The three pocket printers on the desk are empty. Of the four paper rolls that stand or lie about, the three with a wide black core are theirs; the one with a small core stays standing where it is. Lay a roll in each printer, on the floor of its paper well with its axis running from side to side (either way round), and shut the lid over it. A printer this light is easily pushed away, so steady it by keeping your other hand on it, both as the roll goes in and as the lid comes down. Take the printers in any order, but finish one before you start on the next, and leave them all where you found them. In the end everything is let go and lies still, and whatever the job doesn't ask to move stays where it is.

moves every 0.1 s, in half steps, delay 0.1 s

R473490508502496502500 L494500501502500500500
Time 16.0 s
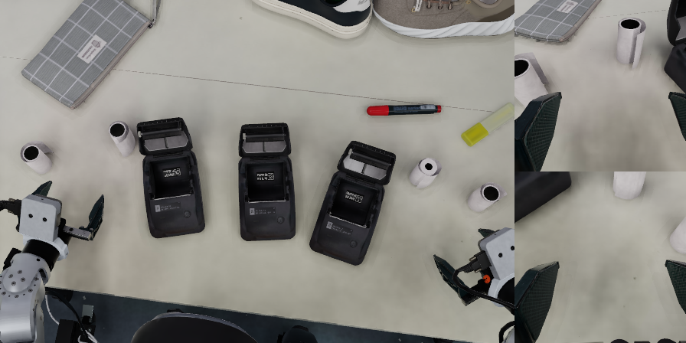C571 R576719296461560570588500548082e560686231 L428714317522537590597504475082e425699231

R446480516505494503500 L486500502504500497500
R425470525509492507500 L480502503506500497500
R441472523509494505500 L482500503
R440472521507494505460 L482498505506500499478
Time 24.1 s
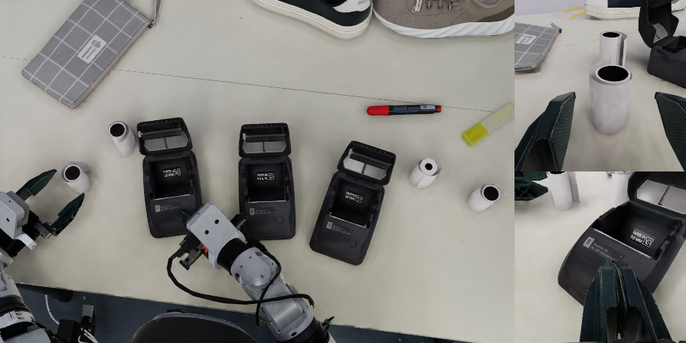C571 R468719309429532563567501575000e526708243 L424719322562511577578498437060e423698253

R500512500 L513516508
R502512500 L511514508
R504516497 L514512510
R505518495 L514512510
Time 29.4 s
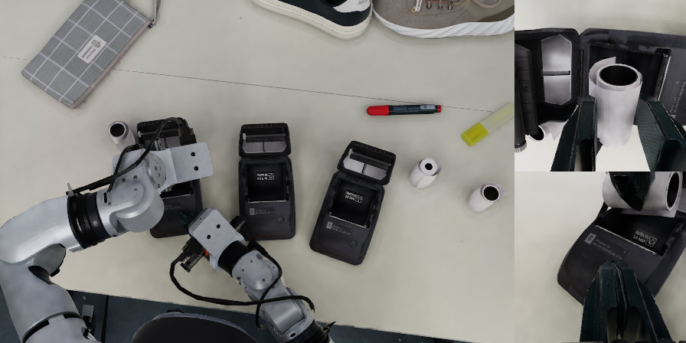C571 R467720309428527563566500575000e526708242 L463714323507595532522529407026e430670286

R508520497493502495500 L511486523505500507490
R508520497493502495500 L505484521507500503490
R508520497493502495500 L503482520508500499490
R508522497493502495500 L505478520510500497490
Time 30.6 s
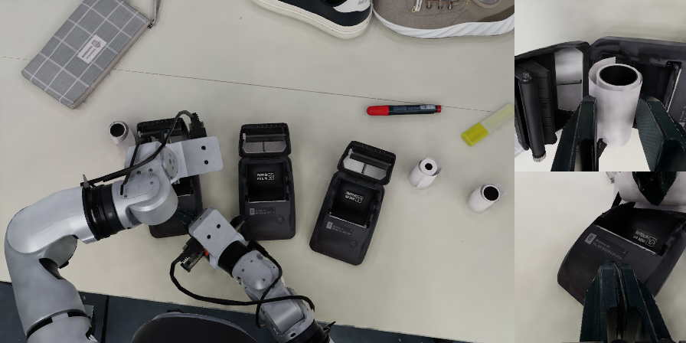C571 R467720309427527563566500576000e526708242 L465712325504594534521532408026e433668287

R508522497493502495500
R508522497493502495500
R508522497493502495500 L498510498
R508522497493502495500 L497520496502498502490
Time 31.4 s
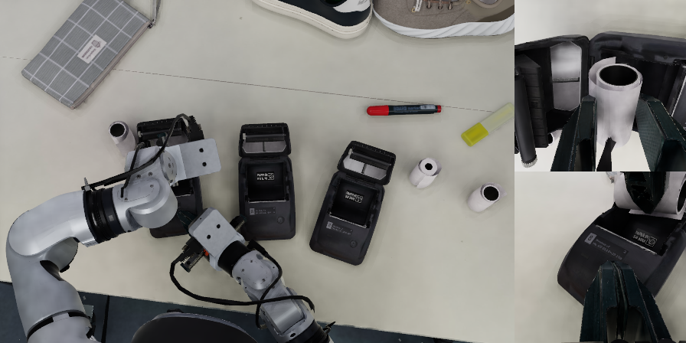C571 R467720309427528563566500575000e526708242 L464715325502594535522534409026e433671287

R508520497493502495500 L497510494
R508522497493502495500 L495508495
R508522497493502495500 L495508497499502504490
R508522497493502495500 L497512496497500508490
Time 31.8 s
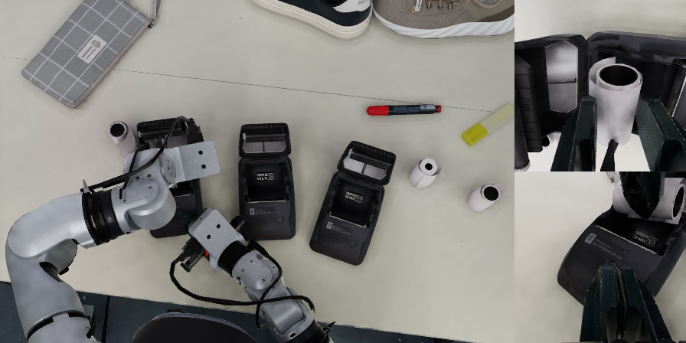C571 R467720309427528563566500575000e526708242 L463716325503593535522534408026e433671287

R508522497493502495500 L497516496496500513490
R508522497493502495500 L499518496496500515490
R508522497493502495500 L499518496496500515490
R508520497493500495500 L499518494496500515490
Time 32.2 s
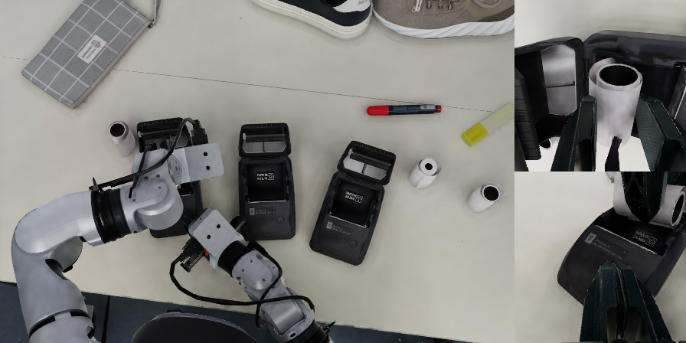C571 R467720309427528563566500575000e526708242 L464718325496594535518535408026e436671288

R508520497493500495500 L497518494496500515490
R508520497493502495500 L497518496496500515490
R506520497493502495500 L497520496496500515490
R508520497493502495500 L499522496496500515490
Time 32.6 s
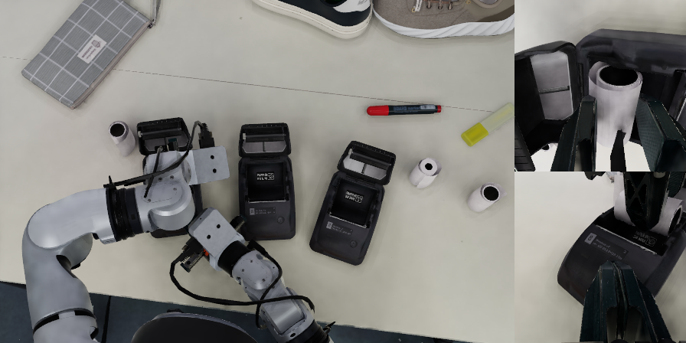C571 R467720309427528563566500575000e526708242 L464720325489594533516535408026e439671289

R508522497493502495500 L499522496497500508490
R508522497493500495500 L500522498
R508522497493502493500 L500516498
R508520497493502495500 L501518496
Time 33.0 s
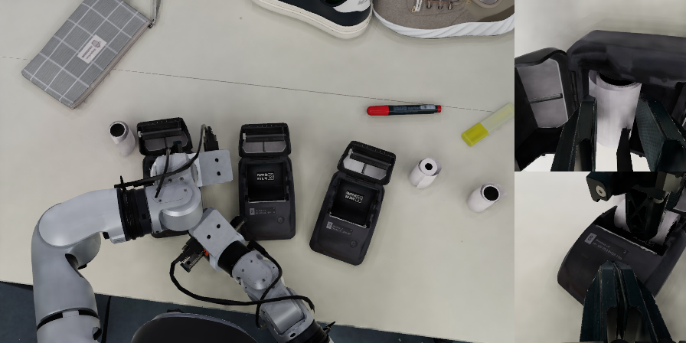C571 R467720309428528563566500575000e526708242 L464723325486593533515535408026e441673289

R508520497493502495500 L503518495
R508522497493500495500 L503516495
R508522497493500495500 L504514497
R508522497493502495500 L504514497
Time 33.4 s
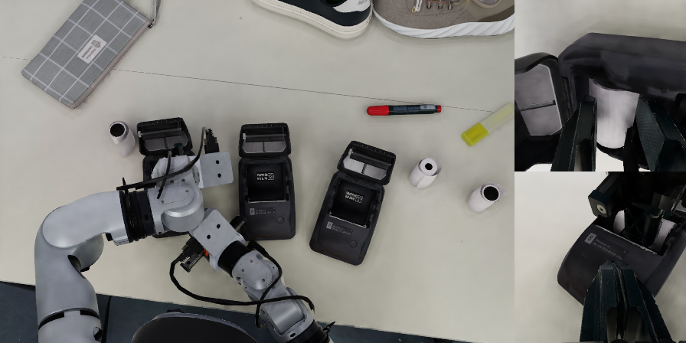C571 R467720309428528563566500575000e526708242 L464724325486593533515535408026e441674289

R506520497493502495500 L503512495
R508520497493502495500 L501508496
R508520497493502495500 L501506496
R508522497493502495500 L501506496
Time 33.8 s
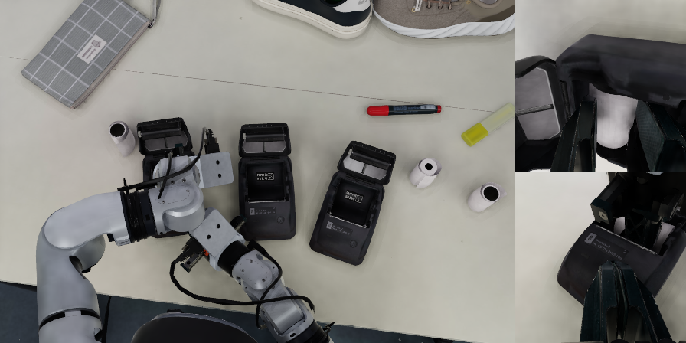C571 R467720309427528563566500575000e526708242 L464726325486593533515535408026e441675289

R508522497493502495500 L501506496
R508522497493502495500 L501506496
R508522497493500495500 L501504496
R508522497493500495500 L502502498
R508520497493502495500
R506520497493502495500
R508520497493502495500
R508522497493502493500
R508522497493502495500
R508522497493502493500 L500502498498500502514
R508522497493502495500 L500500498498500500511
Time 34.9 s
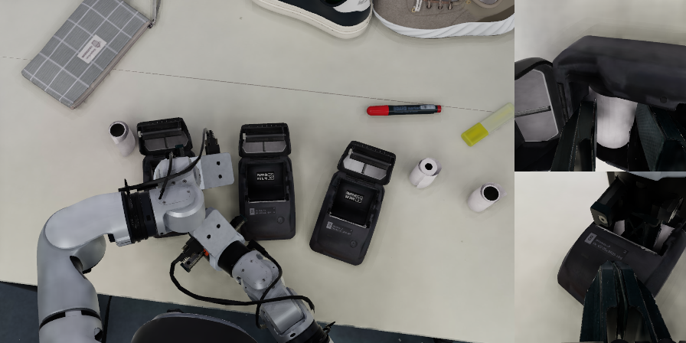C571 R467720308427528563566500576000e526708242 L464726325485593533515535408028e442675289

R508522497493502495500 L500498498498500500509
R508522497493502495500 L501498496498500500505
R508522497493502495500 L499492496498500500505
R508520497493502495500 L501486496498500500505
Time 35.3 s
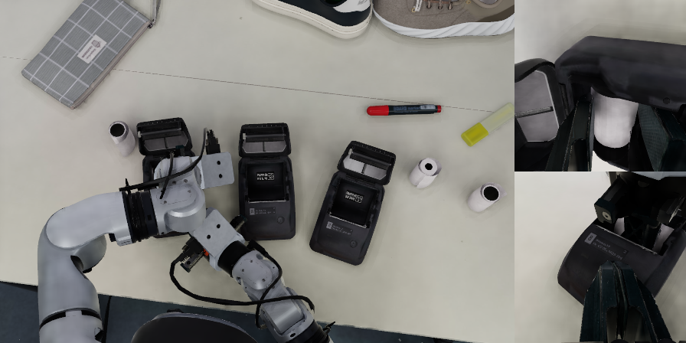C571 R467720308427528563566500576000e526708242 L464726326485593533515536408030e442674289

R508520497493502495500 L501458492500500498505
R508520497495502495500 L501432492
R508522497493502493500 L497412496505502493500
R508522497493502495500 L498410498508506489500
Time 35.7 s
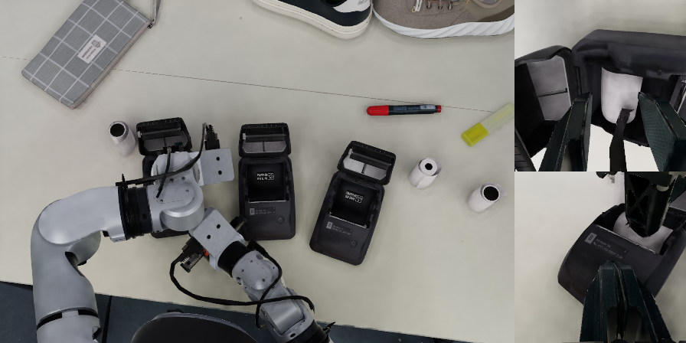C571 R467720308427528563566500575000e526708242 L464715325487593534515536408035e439668289

R508522497493502495500 L492406513514510482465
R508522497493500495500 L492400531519514475465
R508520497493500495500 L490424556521516475479
R508520497493500495500 L494448570521518475500
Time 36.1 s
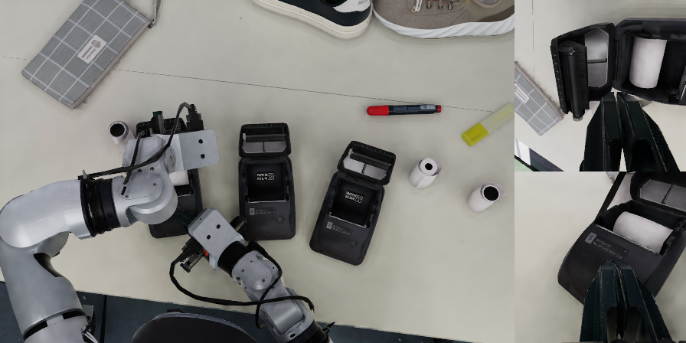C571 R467720308428528563566500575000e526708242 L461700329499590543513543411000e433661288

R508520497493502495500 L496468569517514477500
R508518499495502495500 L488486574521512477500
R506520497493500495500 L487502579523514475500
R508520497493500495500 L489502562519510479500
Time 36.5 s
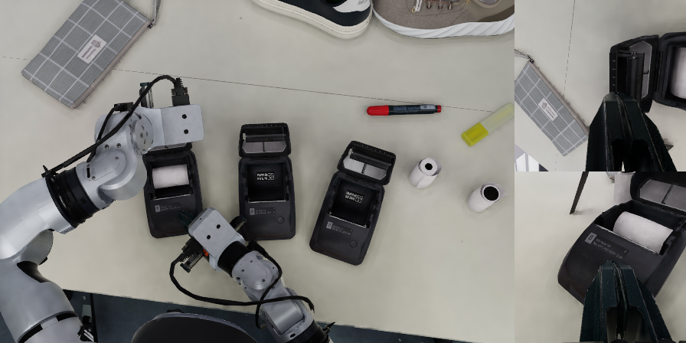C571 R467720308428528563566500575000e526708242 L460701341514586549511548413000e428663285

R508520497493500495500 L491506548521510479500
R508518497495502495500 L491520538521510477500
R508520499493502495500 L493526523519510477500
R508520497493502495500 L500514512518508481500
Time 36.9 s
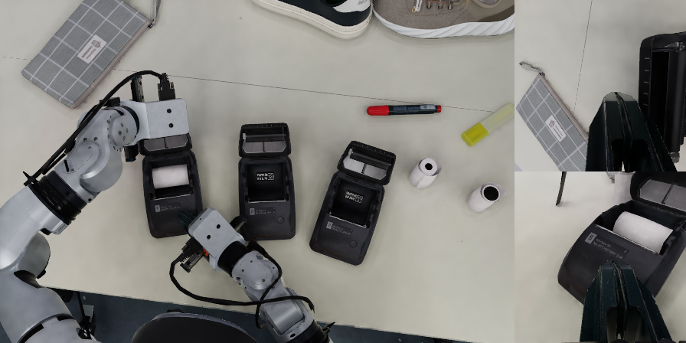C571 R467720308428528563566500575000e526708242 L458707347526578556511556418000e425668282

R508522497493502495500 L503504490510504488500
R508520497493500495500 L506504471503502493500
R508522497493500495500 L507500451497496492500
R508520497493502495500 L509500438493492491500
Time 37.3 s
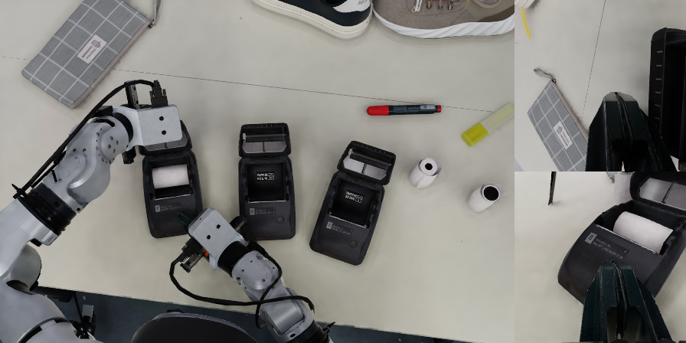C571 R467720308428528563566500575000e526708242 L459705345531572562513562423000e421671279

R508520499495502495500 L512504428490486485500
R508520497493502495500 L512500428491482481500
R508520497493502495500 L511488436499476478500
R508520497493500495500 L509494438499476478500
